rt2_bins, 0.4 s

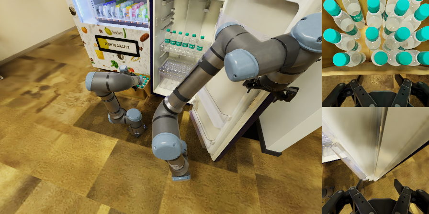R 151 -453 727, 47 -1 -88, 0 -100 2, 88. L 265 555 130, 19 6 -98, 34 -94 0, 88. Camera -402 -397 1095, 52 43 -74, 63 -77 0

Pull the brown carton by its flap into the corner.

0 128 128 128 128 128 128 0 136 130 129 128 128 130 1
